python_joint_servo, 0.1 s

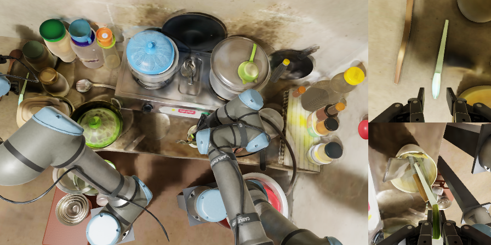R joints -90 -67 -133 -78 121 97, 269 -196 190, -14 50 -86, -97 10 21, 13. L joints -52 -127 -79 -65 91 45, 635 535 77, 0 -1 -100, -12 -99 1, 38. Camera 76 9 1203, 25 -16 -96, -21 -97 11
right.servo_j([-1.572, -1.176, -2.316, -1.362, 2.120, 1.692])
right.gripper.move(0.013)
left.servo_j([-0.908, -2.210, -1.373, -1.137, 1.593, 0.783])
left.gripper.move(0.038)

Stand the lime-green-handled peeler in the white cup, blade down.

right.servo_j([-1.582, -1.193, -2.326, -1.343, 2.118, 1.680])
right.gripper.move(0.000)
